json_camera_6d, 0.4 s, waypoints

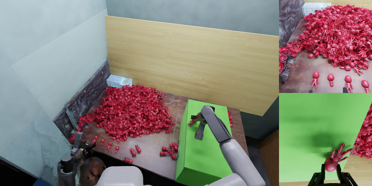R 404 191 1031, 10 28 95, -95 -25 17, 24. L -385 388 1106, 19 -13 97, 97 16 -16, 70. Camera 1235, 0 -70 -71
{"right": {"position": [0.404, 0.191, 1.031], "rotation": [-0.283, 0.927, -0.244, -0.954, -0.246, 0.171], "gripper": 0.024}, "left": {"position": [-0.385, 0.388, 1.106], "rotation": [0.134, -0.979, -0.152, 0.974, 0.159, -0.164], "gripper": 0.070}}

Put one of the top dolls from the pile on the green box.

{"right": {"position": [0.409, 0.200, 1.032], "rotation": [-0.262, 0.928, -0.263, -0.961, -0.226, 0.161], "gripper": 0.000}, "left": {"position": [-0.385, 0.388, 1.106], "rotation": [0.134, -0.979, -0.152, 0.974, 0.159, -0.164], "gripper": 0.070}}
